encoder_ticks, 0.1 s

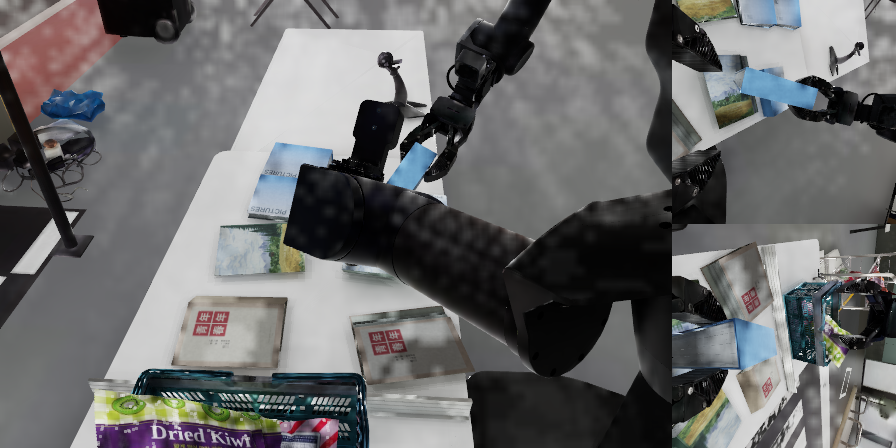R joints 37 -90 20 -110 -36 -33 3, 316 -240 209, 54 73 -42, 84 -52 18, 39. L joints 100 137 84 -96 46 6 -56, 374 -16 273, -34 -72 -60, -91 41 2, 81. Camera 443 616 764, 2 -78 -63, -100 -3 0
2465,1018,2279,793,1634,1669,2082,39,3191,3602,3000,960,2566,2115,1406,81

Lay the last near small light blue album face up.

2492,825,2387,755,1662,1643,1827,29,3185,3594,3004,959,2569,2111,1398,81
